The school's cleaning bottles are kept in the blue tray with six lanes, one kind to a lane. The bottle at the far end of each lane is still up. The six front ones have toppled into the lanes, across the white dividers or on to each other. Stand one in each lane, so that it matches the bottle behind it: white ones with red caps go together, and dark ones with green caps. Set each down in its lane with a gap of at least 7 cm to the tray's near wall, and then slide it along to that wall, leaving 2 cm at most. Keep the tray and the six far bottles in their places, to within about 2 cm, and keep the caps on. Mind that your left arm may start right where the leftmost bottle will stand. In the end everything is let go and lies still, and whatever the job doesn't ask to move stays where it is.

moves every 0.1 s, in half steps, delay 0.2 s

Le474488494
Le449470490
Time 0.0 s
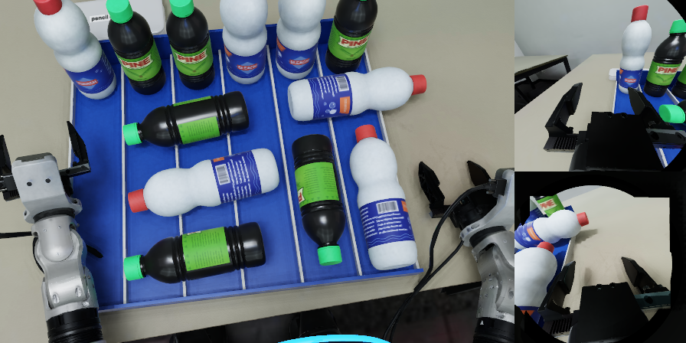C570 R575664317480528594596525513083e567644232 L423641319467497594593517533083e453641234

Le434456491
L506510500e440450501
L502512498498498494500e455456507
L498508498500498494500
L492508495
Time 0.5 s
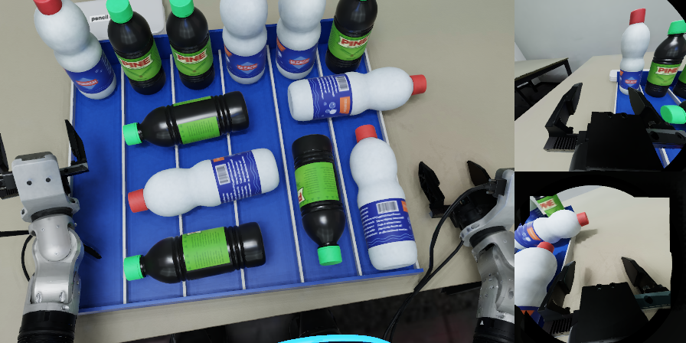C570 R575664317480528594596525513083e567644232 L424640319468496595593519532083e443635233

L478496494502494500500
L478492494502494500500
L488494497
L496496500
L498496500
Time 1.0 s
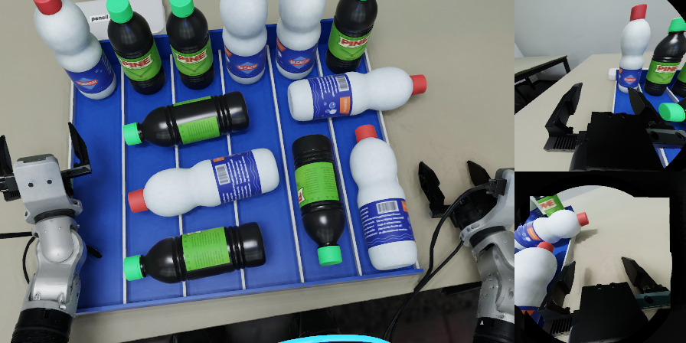C570 R575664317480528594596525513083e567644232 L423642319467497594593517533083e441632234

L500496500
hold
hold
hold
hold
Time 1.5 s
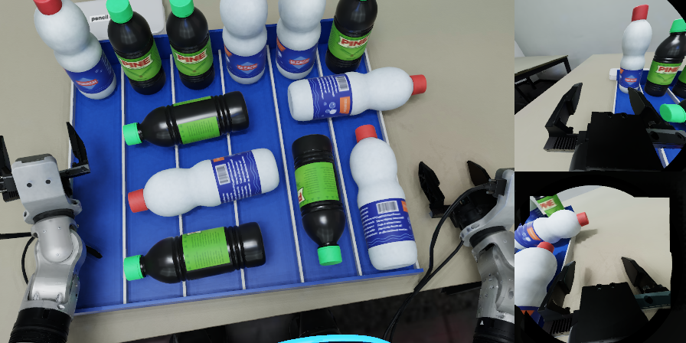C570 R575664317480528594596525513083e567644232 L423641319467497594593517533083e441632234

L502498502498498496500
L506498504499498492500
L515498509498496478500
L521498512499494466500
L535496515498490448500
L543496517497488440500
L551496516495486431500
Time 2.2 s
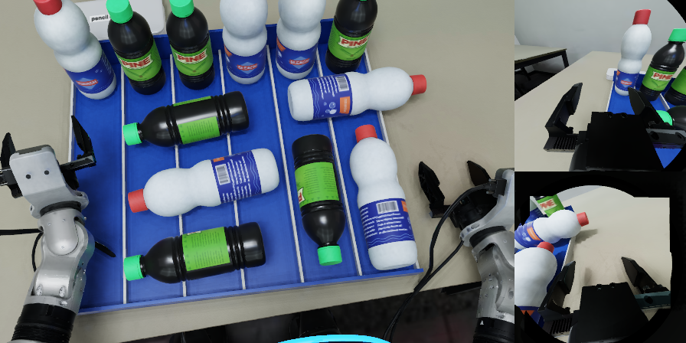C570 R575664317480528594596525513083e567644232 L426640320464502593593504536083e441632235

L553496514493486431500
L555496510493486429500
L558496508491486431500
L560496505491488431500
L558494502491488431500
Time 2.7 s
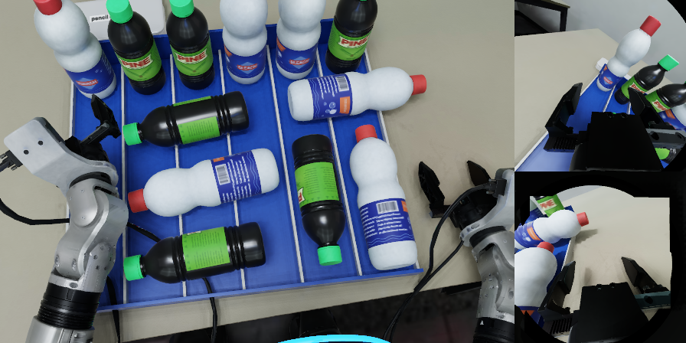C570 R575664317480528594596525513083e567644232 L437639324459527587575456549083e447634242

L560496503489488429500
L562498503489488431500
L560500501487490431500
L560500501487490431500
L562502503487492431500
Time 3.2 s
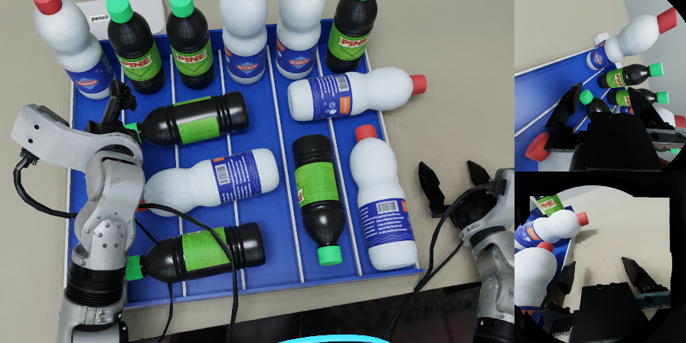C570 R575664317480528594596525513083e567644232 L448638325470550581543431559083e455635249

L562508503485492431500
L560514505483492435500
L562516509483494437500
L553518510486496447500
L545518509489498457500e539494515
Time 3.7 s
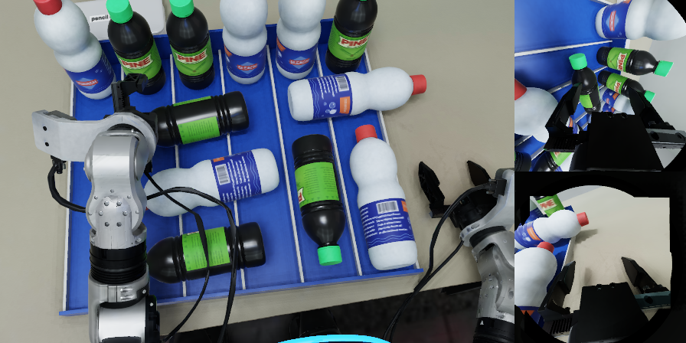C570 R575664317480528594596525513083e567644232 L461639326495567574499426567083e463634255

L532512506494500475500e531498508
L518506503497502492500
hold
L510498503500504504500
L512498503502504504500
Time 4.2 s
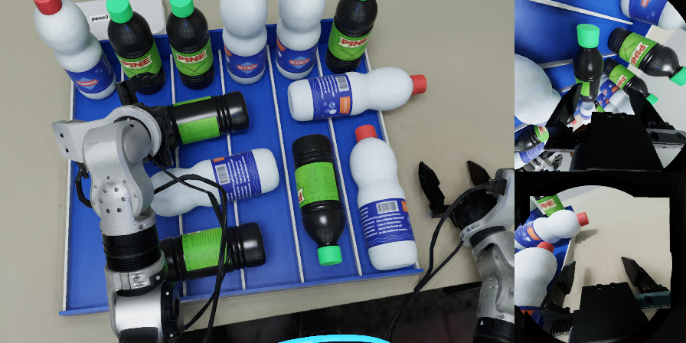C570 R575664317480528594596525513083e567644232 L466642327510571569478434571083e469633258

L512498503502504504500
L508498503
L508498501
L504498500
hold
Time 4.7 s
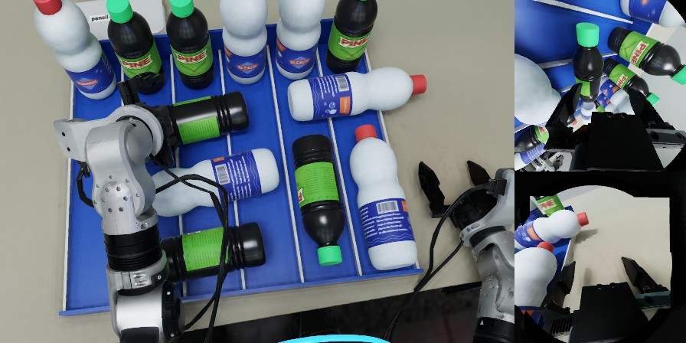C570 R575664317480528594596525513083e567644232 L467642327510571569479433572083e469633258

hold
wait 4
L502520500488500497500
L504538502474502494500
L506560502463502491500
L508574503457502489500
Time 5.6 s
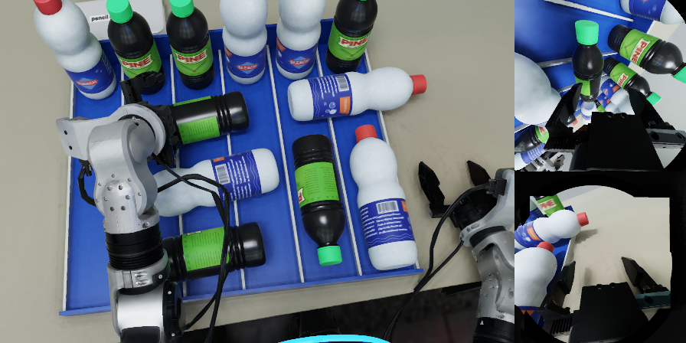C570 R575664317480528594596525513083e567644232 L468644327511574566480436575083e469631259

L508574503459500487500
L508566507465500489500e506450533
L504552504473498490500e506452529
L500546502476498494500
L498532498484500497500
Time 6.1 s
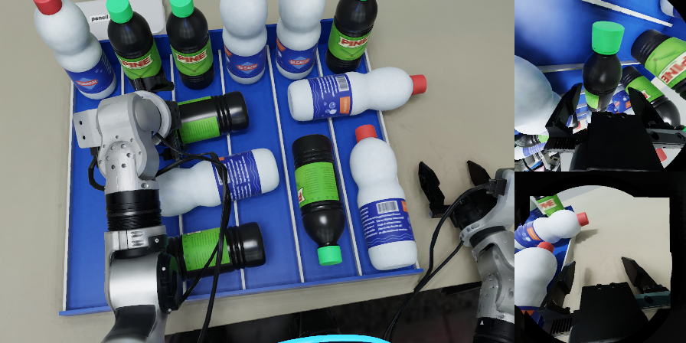C570 R575664317480528594596525513083e567644232 L470655329516587547477457587083e469624265

L498522498490500497500
L502512498494500498460
L500504500498500500460
L500502500500500500460
L498500500500500500460
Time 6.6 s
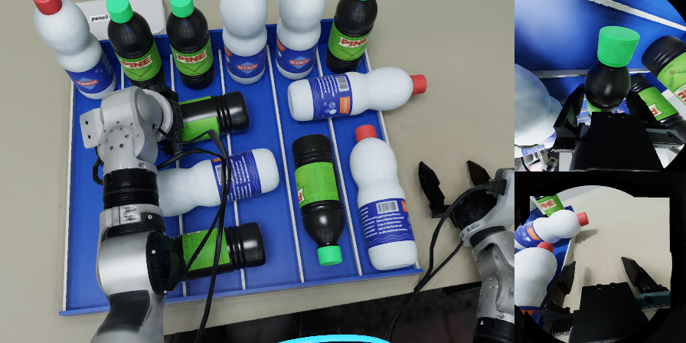C570 R575664317480528594596525513083e567644232 L470660330518590539476465591066e469617268

L498500500500498500460
L498500500500498500460
L498490502506498500490
L500482502510500503490
L502456506525502508490
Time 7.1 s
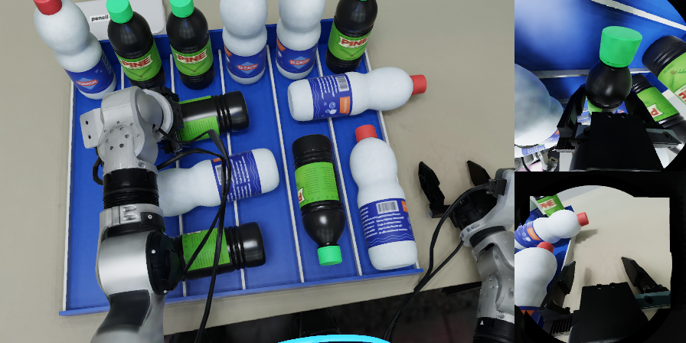C570 R575664317480528594596525513083e567644232 L470660329518590539476465591063e469618268

L503430510539506513490
L512408521556520524490
L514396529566530535490
L526410528563538541490e510528479
L532420527561542543490e503522482
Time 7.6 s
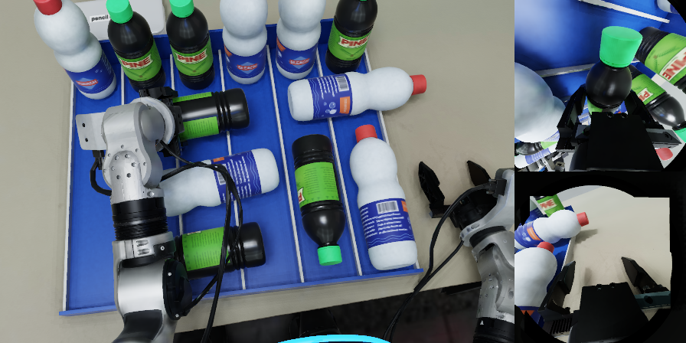C570 R575664317480528594596525513083e567644232 L470653330513582556485446583063e471628262

L534432523557546544490
L533438521555546546490
L539442519553548546490
L543444517553548544490
L545448515551550544490
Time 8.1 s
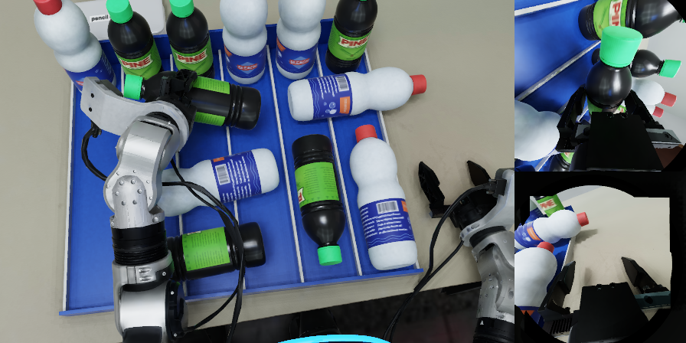C570 R575664317480528594596525513083e567644232 L475642334512559580531422554063e469633258

L541450513549550544490
L543452509547550544490
L544456505545552542490
L540456505543552541490
L540456505541552541490
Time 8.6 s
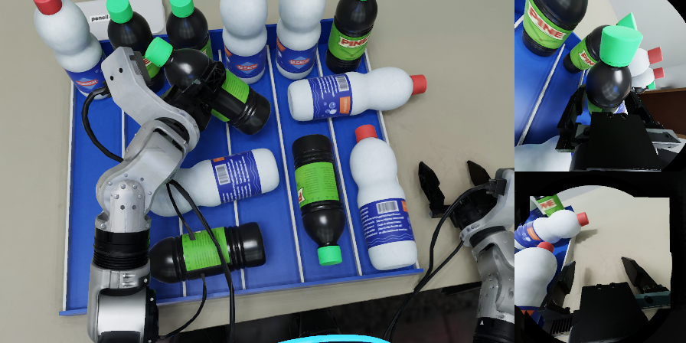C570 R575664317480528594596525513083e567644232 L483634337530537588573432504063e461631257

L542456501541552539490
L540456497541552539490
L541458493539554537490
L537458493537554537490
L535460489536554533490
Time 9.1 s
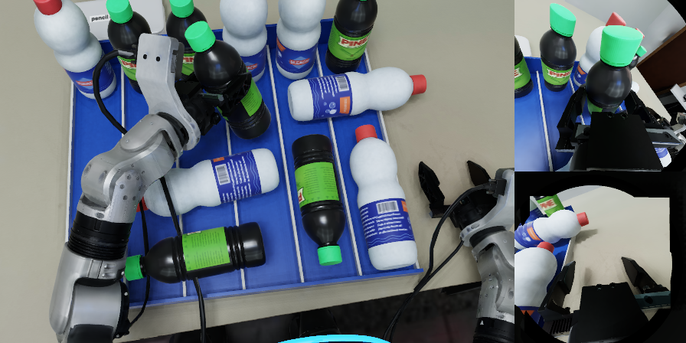C570 R575664317480528594596525513083e567644232 L491630336552530580583461460063e455625259

L535460485536554531490
L527466484530546524490
L523464486525538518490
L510466495517522507490
L504464504514508499490
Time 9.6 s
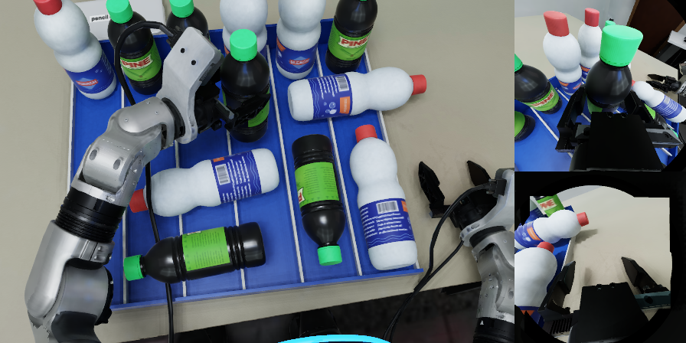C570 R575664317480528594596525513083e567644232 L499628332573535559565492424063e452617262

L497464510511500493490
L497460512511498491490
L497460512511498491490
L497458512511498491490
L497464510509498493490
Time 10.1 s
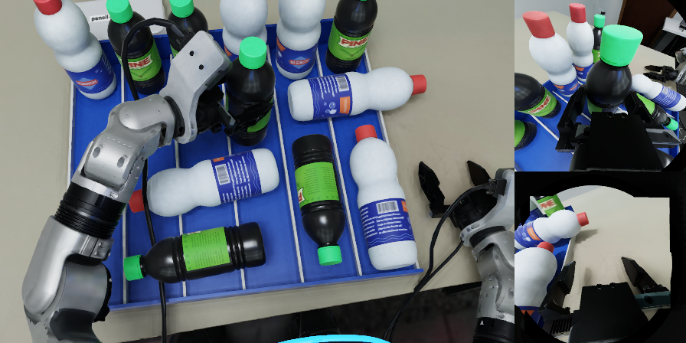C570 R575664317480528594596525513083e567644232 L500629330576537554559496420063e452616263

L500476506506498494490
L500490502
L502496500
hold
hold
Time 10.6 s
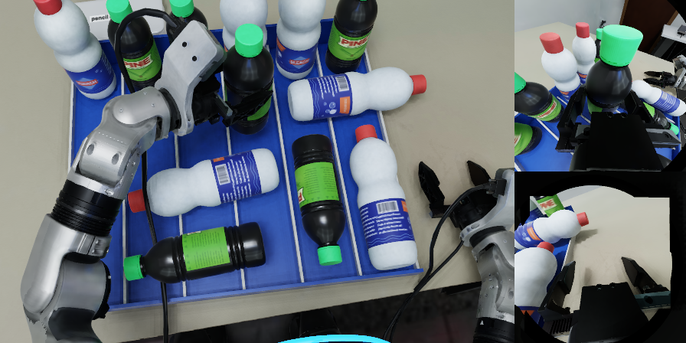C570 R575664317480528594596525513083e567644232 L500624332576531556560498420063e452615263

hold
hold
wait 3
L504514498500500498490
L510526497502500496490
L510544497
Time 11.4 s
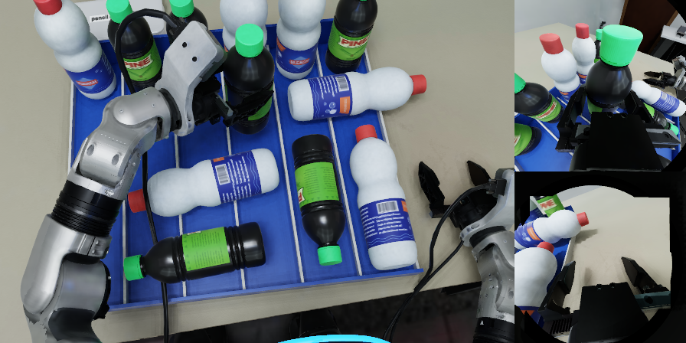C570 R575664317480528594596525513083e567644232 L500624332576531557560498420063e452616263

L504554500
L500556502
L496554502
L500544500
L500538500
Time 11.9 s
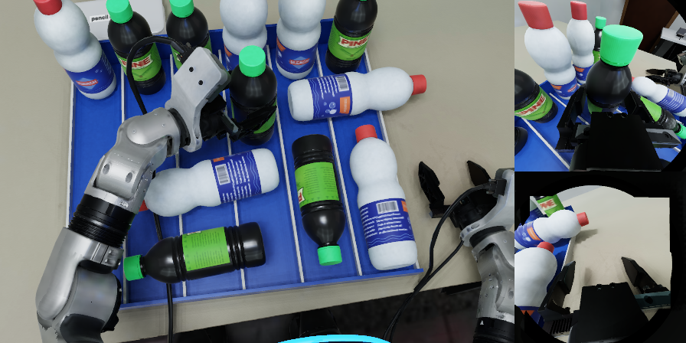C570 R575664317480528594596525513083e567644232 L501635331577529557561497420063e454621261

L500530500
L500526498
L502520498
L502514498
L502510498
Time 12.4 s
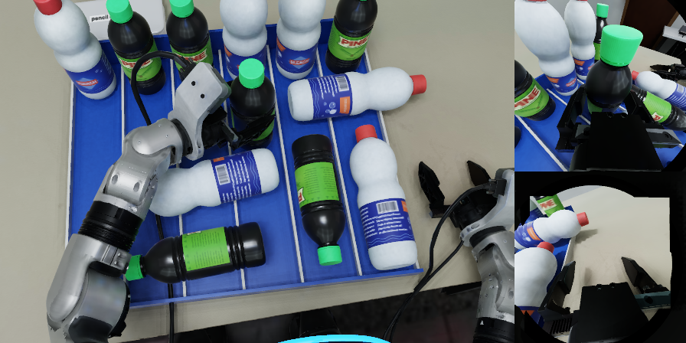C570 R575664317480528594596525513083e567644232 L501640331577528558561497421063e456623260

L502508496
L502506496500502504520
L502504496500502504520
L502506496498502504516
L496518498494500504500
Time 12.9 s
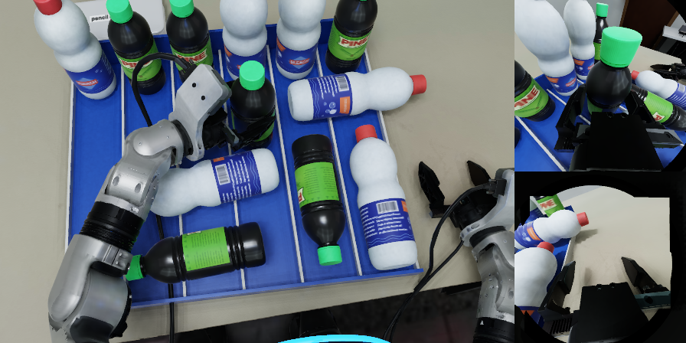C570 R575664317480528594596525513083e567644232 L502639331577527558560498420072e456624260

L494520498494500504500
L494520498494500504500
L496516498494500504500
L498512498
L498508498
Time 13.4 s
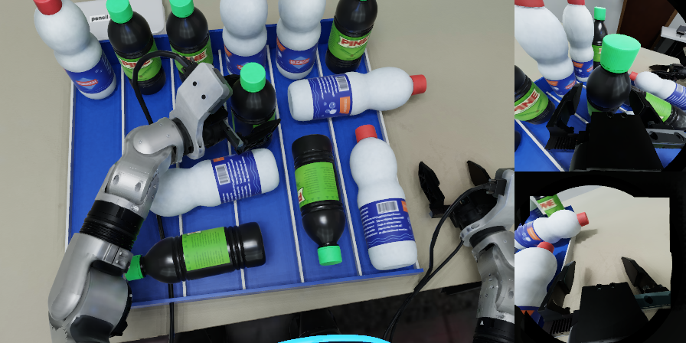C570 R575664317480528594596525513083e567644232 L502639331578527557559499420081e456623261

hold
hold
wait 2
L488494493
L477490484
L460480471
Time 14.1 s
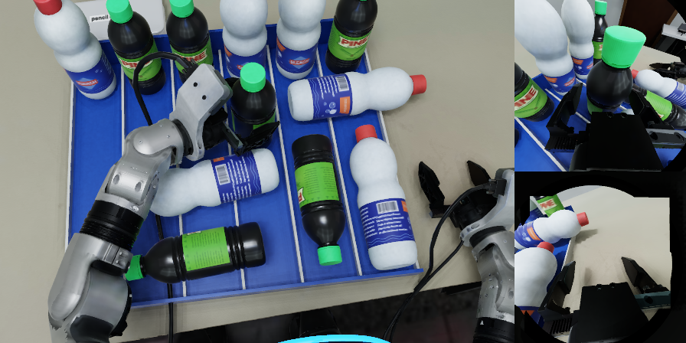C570 R575664317480528594596525513083e567644232 L501640331577529556559498420081e455623260

L455466462
L440458441515492487500
L440458421530486478500
L451450412537474461500
L462434419540466449500
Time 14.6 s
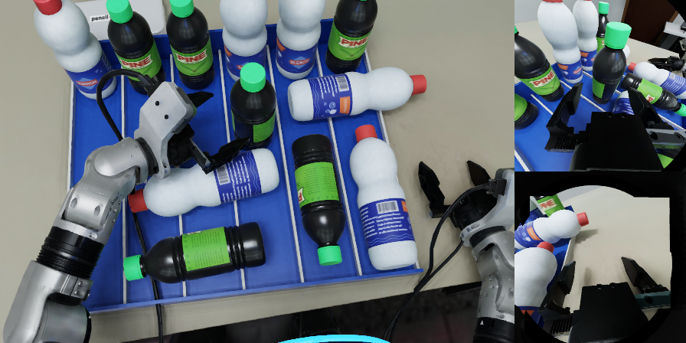C570 R575664317480528594596525513083e567644232 L489639322575528560562499422081e445625250

L471432432527460438500
L472436442515458435500
L480450452497462434500
L483462461487466433500
L488472471477472434500
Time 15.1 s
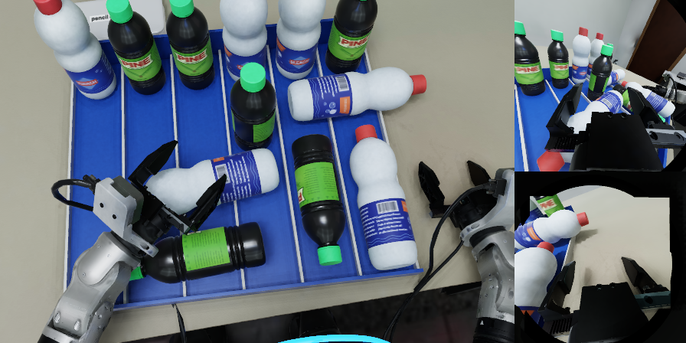C570 R575664317480528594596525513083e567644232 L481632304558493581579482441081e442634225

L492482475471474434500
L495490484465478435500
L501500486459480437500
L505508490455484438500
L507514492450484440500
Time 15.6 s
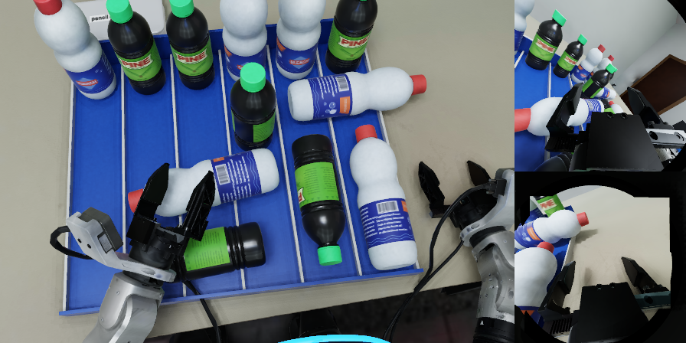C570 R575664317480528594596525513083e567644232 L478627299530488595567432470081e449640216

L510522497448486442500
L514526497446486442500
L514532499444486446500
L512534501442486447500
L514538503440488449500
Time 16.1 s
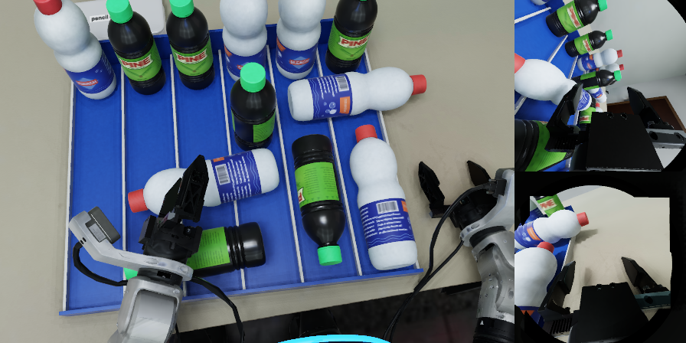C570 R575664317480528594596525513083e567644232 L479630300516513598532405507081e457644220

L510544503438488449500
L512548503437488453500
L512552503435488457500
L512548501444490466500
L508544499452492472500
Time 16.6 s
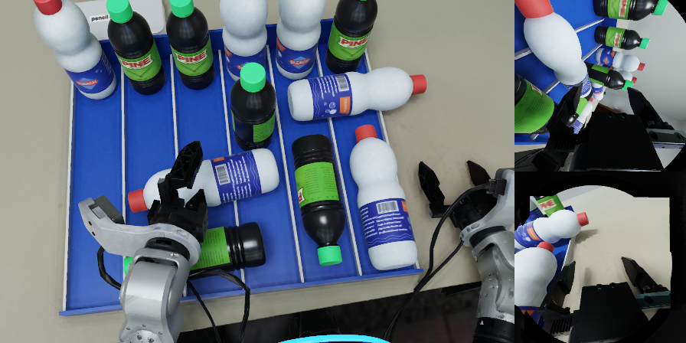C570 R575664317480528594596525513083e567644232 L482636302517547587495412548081e466646231

L506534496471496484500
L506520496485500493500
L508514495492502497500
L508510495494502498500
L508508495
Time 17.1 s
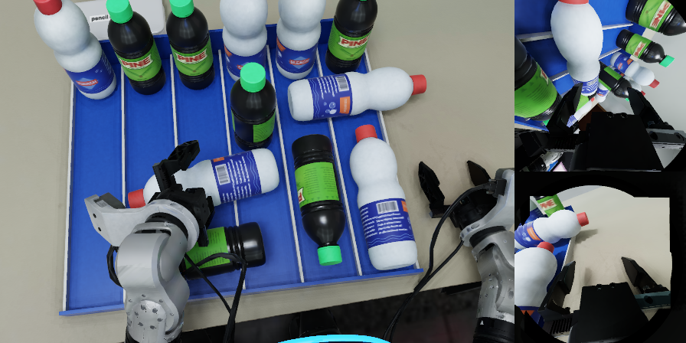C570 R575664317480528594596525513083e567644232 L482640302520560578483424563081e469645238

L508508495
L508508497
L506506496
L504504498
hold
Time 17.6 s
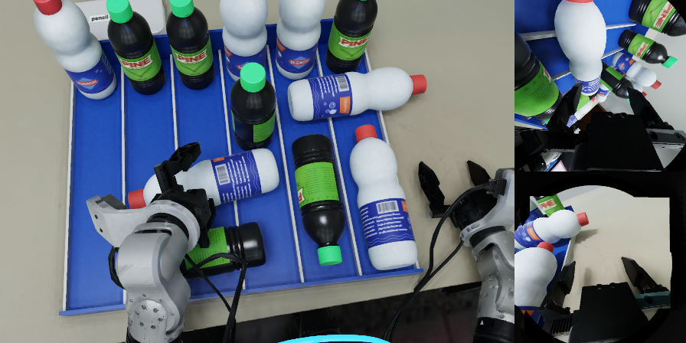C570 R575664317480528594596525513083e567644232 L482641302520561577483425564081e469645238

hold
hold
L504518502490500497500
L508536505480502494500
L511554509469502490500
L513562513463502487500
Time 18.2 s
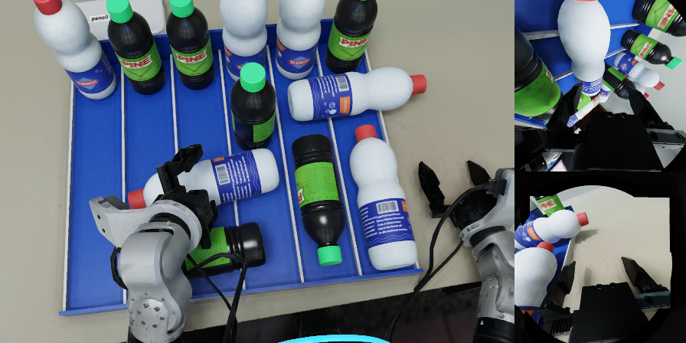C570 R575664317480528594596525513083e567644232 L483643302521563574483428567081e470645238

L511562517463500487500
L509560517465498489500
L505544516472498494500
L501534512478498496500
L501520508486500497500
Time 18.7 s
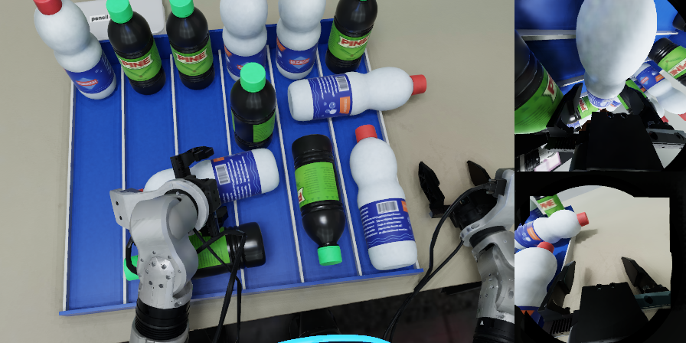C570 R575664317480528594596525513083e567644232 L486656305527579555478450584081e472644243

L502510506492500497500e517496507
L502502504498500498460e518498503
L496498506500500502460
L492498501500500504460
L494498502500500504460
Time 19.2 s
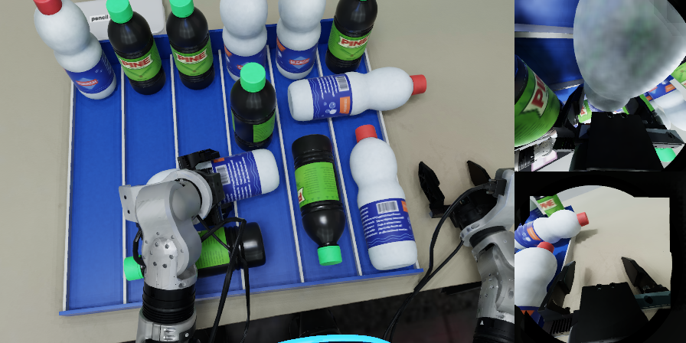C570 R575664317480528594596525513083e567644232 L487659306530582549476456587067e474643245

L494498502502500502460
L494498502502500502460
L494482502512500505490
L494466500521500508490
L490442497539504515490
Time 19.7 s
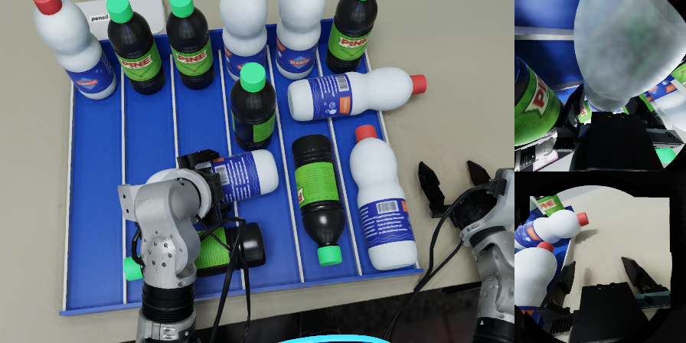C570 R575664317480528594596525513083e567644232 L487659306529582549477456587067e474643244

L492420501554512522490
L488414499564520533490
L486418495565524541490
L486428495561528547490
L486432501560530549490
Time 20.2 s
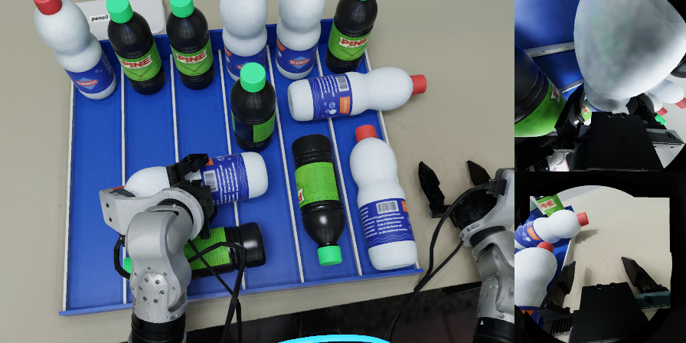C570 R575664317480528594596525513083e567644232 L482651303520571567491433574067e470645238

L484440505558534549490
L482446505556534548490
L480452504552536548490e447486464
L477452506551538546490e446480466
L469458506549540546490
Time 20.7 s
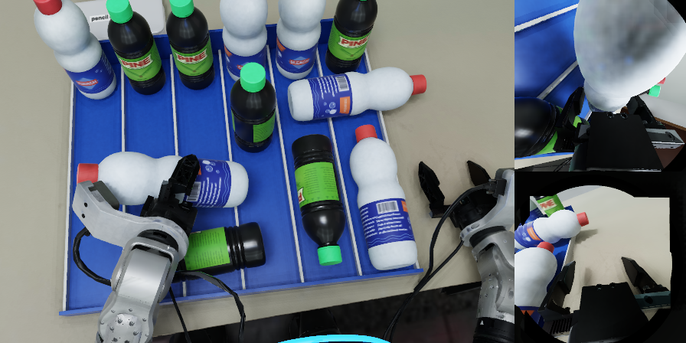C570 R575664317480528594596525513083e567644232 L475642302514548587540417539067e455643228

L462462505547542548490
L456468503543542547490
L454464504541544545490
L448462502539546543490
L442462500537548543490
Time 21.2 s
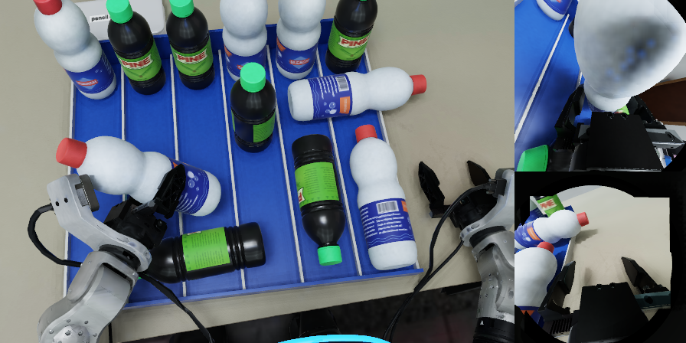C570 R575664317480528594596525513083e567644232 L467639302531532590576435497067e442635221

L438460495533550543490
L434456495531550542490
L431452491529552542490
L429448487529552542490
L429440485529552540490
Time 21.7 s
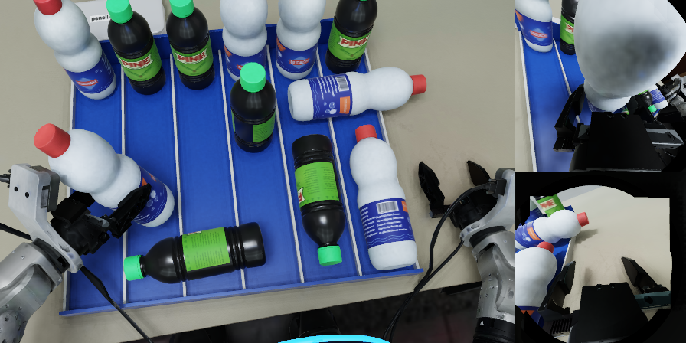C570 R575664317480528594596525513083e567644232 L457638300553533578583462459067e433623220

L431444479525552540490
L443448480520544534490
L451456480516536529490
L471464490513520515490
L482468499514508507490
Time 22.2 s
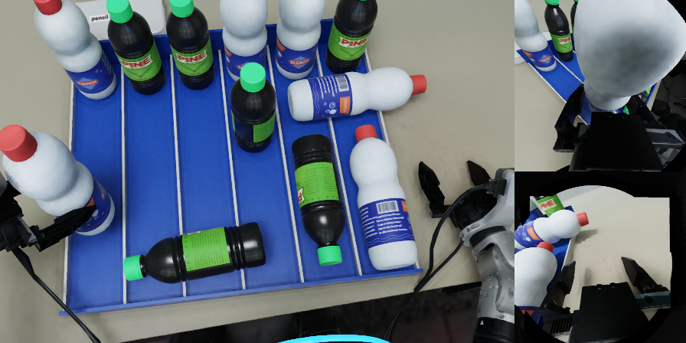C570 R575664317480528594596525513083e567644232 L444632294570544556566491425067e429612225

L494470504512502501490
L495466508514502501490
L495466508512500499490
L495466508512500499490
L497470508512500499490
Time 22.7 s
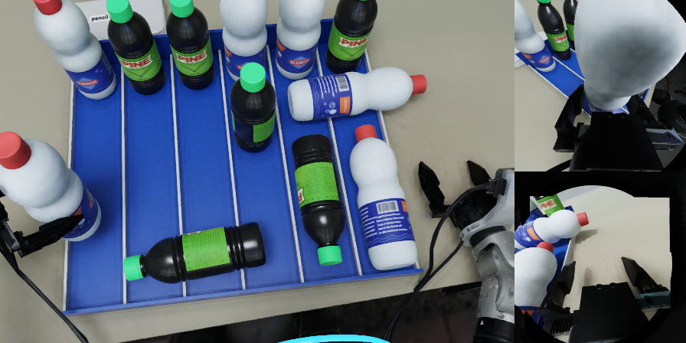C570 R575664317480528594596525513083e567644232 L442632293571546553563493423067e429610226

L500478506508500499490
L500488504
L500494502
hold
hold
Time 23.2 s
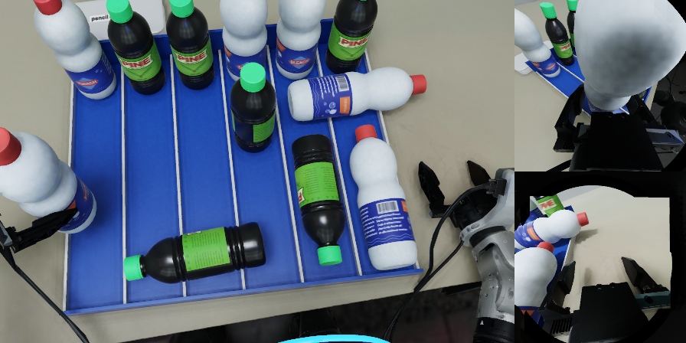C570 R575664317480528594596525513083e567644232 L442628294571544556563497422067e429610226

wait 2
L504516500502500498490
L506530500504500496490
L506554500
L502570500
L500576498
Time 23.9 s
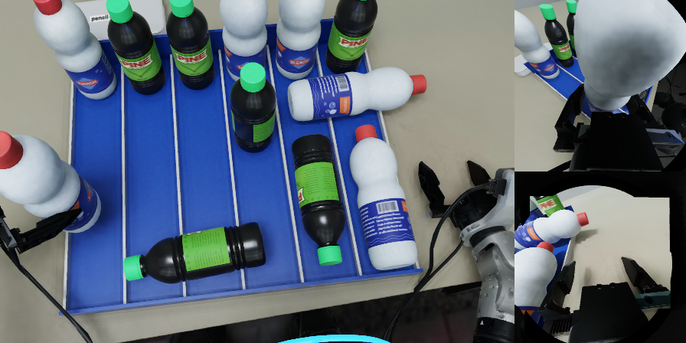C570 R575664317480528594596525513083e567644232 L443630294572540557563497422067e429612226

L500566498
L500554498
L502548498
L502538498
L504532496
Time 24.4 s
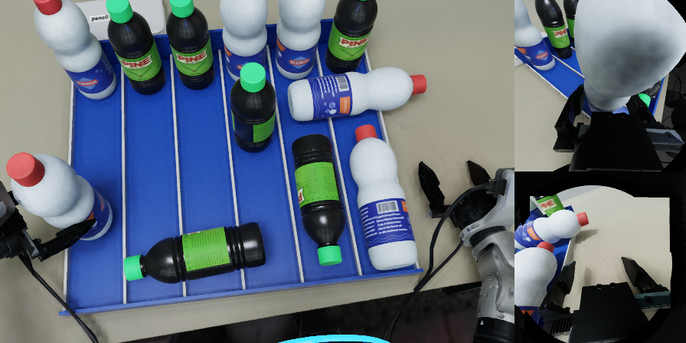C570 R575664317480528594596525513083e567644232 L442643294571540558564498423067e431619227

L504522496
L506518496
L507512492
L509510487
R496492500498494498500 L510508471
